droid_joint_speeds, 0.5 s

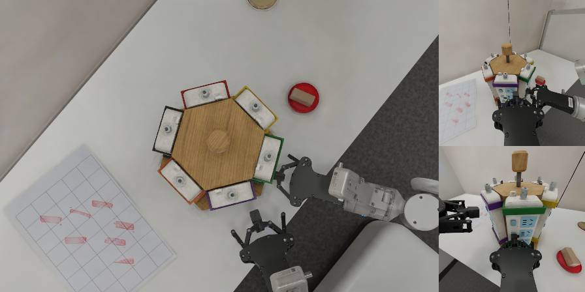R joints 15 12 -30 -76 19 8 0, 594 -47 100, 88 40 -26, 42 -91 0, 0. L joints -20 20 34 -92 -29 27 1, 575 32 176, 81 -48 -34, -51 -86 1, 0. Camera 650 35 951, 6 -7 -100, -77 -64 0

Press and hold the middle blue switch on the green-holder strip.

[0.00, 0.00, 0.00, 0.00, 0.00, 0.00, 0.00, 1.00, -0.45, 0.21, 0.04, 0.68, -0.06, -0.32, -0.89, 1.00]
